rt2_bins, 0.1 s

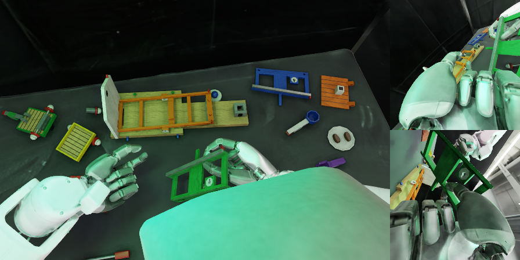R 373 -1 149, 18 97 -16, -95 21 23, 4, tips -40 -88 193, -40 -99 192, -25 -78 97, -5 -81 91, 14 -86 82. L 406 139 179, 47 -88 8, -19 -19 -96, 23, tips -46 78 195, -45 111 195, -27 76 99, -5 78 94, 13 84 84. Camera 159 60 799, 41 -7 -91, -17 -98 0

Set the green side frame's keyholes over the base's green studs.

0 129 131 130 124 116 132 255 128 128 128 128 128 128 128 128 128 128 128 128 128 128 128 128 128 128 128 128 128 193 128 128 128 128 128 128 128 128 128 128 128 128 128 128 128
